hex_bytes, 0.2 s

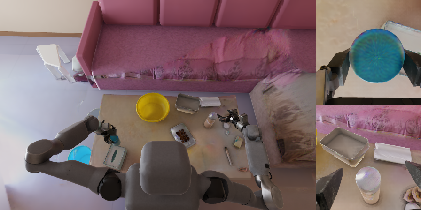R 492 1213 616, -29 58 76, 92 -3 38, 88. L -304 1319 444, 32 95 0, 2 0 -100, 63. Camera 1523, 1 87 49, 100 -1 0

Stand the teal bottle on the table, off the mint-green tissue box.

8008008008008008000007DE74783A7E97FF82B7CC
